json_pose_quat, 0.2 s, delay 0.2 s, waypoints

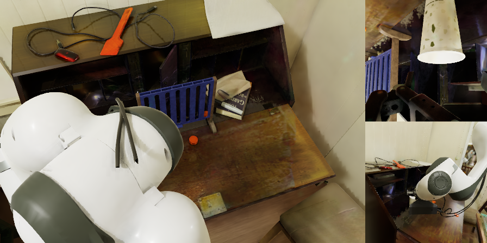R 567 136 150, 51 -66 -54, 79 61 0, 88. Camera -4 4 908, 55 -20 -81, -34 -94 0
{"arm": {"position": [0.567, 0.136, 0.150], "rotation": [0.428, 0.386, 0.790, -0.211], "gripper": 0.088}}

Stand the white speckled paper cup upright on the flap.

{"arm": {"position": [0.566, 0.135, 0.136], "rotation": [0.428, 0.386, 0.789, -0.210]}}
